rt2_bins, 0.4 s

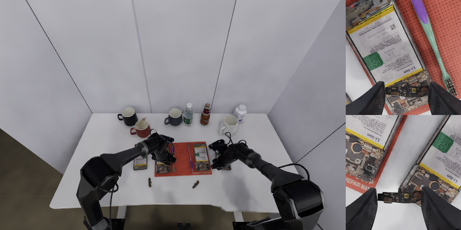R 285 -205 53, 18 12 -98, 48 -87 -2, 46. L 297 79 50, 10 -4 -99, -36 -93 0, 46. Camera -87 7 853, 66 3 -75, 2 -100 -2

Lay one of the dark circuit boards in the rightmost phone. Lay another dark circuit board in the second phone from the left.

0 169 115 128 127 128 92 149 169 134 126 128 127 164 147
